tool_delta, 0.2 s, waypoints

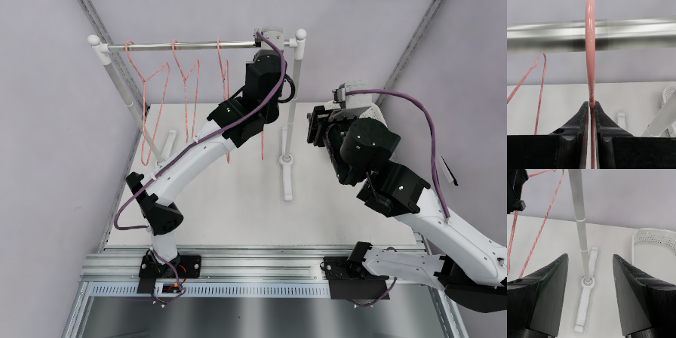R 149 413 396, -14 1 99, 99 -2 14, 46. L 19 404 535, 1 7 100, 100 2 -1, 4. Camera 851, -2 86 51, 100 2 0

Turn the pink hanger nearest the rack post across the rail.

R500500500500500500501 L493495497505498500526
